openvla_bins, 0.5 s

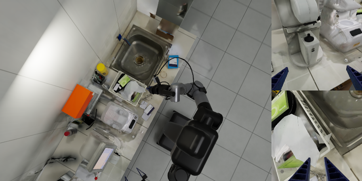R 102 -24 1420, -63 -19 76, 76 -37 54, 26. L -32 611 1278, -56 -75 35, 81 -58 6, 103. Camera 1538, 0 -11 -99

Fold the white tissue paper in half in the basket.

124 136 134 114 128 143 62 128 128 128 128 128 128 255
